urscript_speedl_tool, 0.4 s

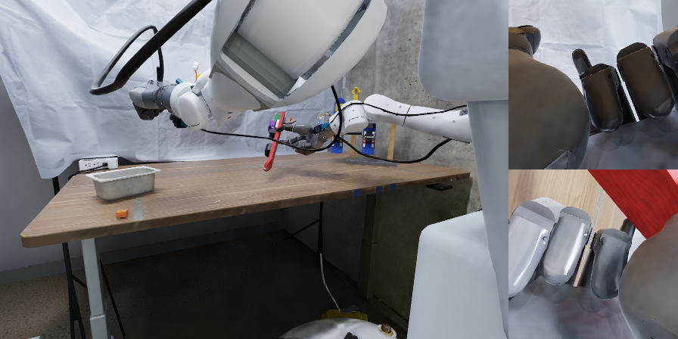R 94 82 1022, -99 11 -7, -4 -76 -64, 49, tips -75 -136 221, -74 -198 222, -31 -144 124, -10 -148 122, 4 -150 111. L -249 1 757, -23 59 78, -91 -41 5, 34, tips -53 139 227, -50 183 227, -23 143 133, -3 147 129, 11 154 117. Camera 228, 0 20 98, 100 0 0

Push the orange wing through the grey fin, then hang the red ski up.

speedl(in_tool([0.041, -0.041, 0.038, 0.07, -0.06, 0.16]), a=5) # right
rq_move(245) # right
set_thumb([0.000, 0.000, 0.000]) # right
set_index([0.000, 0.000, 0.000]) # right
set_middle([0.000, 0.000, 0.000]) # right
set_ring([0.000, 0.000, 0.000]) # right
set_little([0.000, 0.000, 0.000]) # right
speedl(in_tool([0.115, -0.016, 0.007, 0.05, 0.11, -0.33]), a=5) # left
rq_move(157) # left
set_thumb([0.000, 0.000, 0.000]) # left
set_index([0.000, 0.000, 0.000]) # left
set_middle([0.000, 0.000, 0.000]) # left
set_ring([0.000, 0.000, 0.000]) # left
set_little([0.000, 0.000, 0.000]) # left
